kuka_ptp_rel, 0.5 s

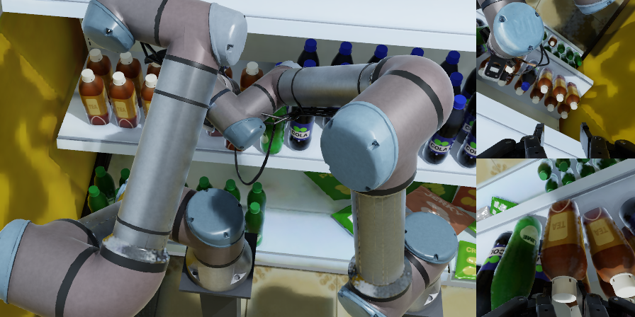R joints 141 -75 115 -143 -127 69, 374 201 681, 59 -25 -77, 39 92 0, 31. L joints 75 -135 98 -72 -69 -45, 240 384 1037, 40 27 -88, -56 83 0, 45. Camera -579 100 1792, 57 6 -82, 11 -99 0

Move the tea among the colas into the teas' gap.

R: PTP_REL {A1 -1.29, A2 3.21, A3 -2.39, A4 -0.26, A5 -3.22, A6 1.92}
R: GRIP(0.2)
L: GRIP(45.6)
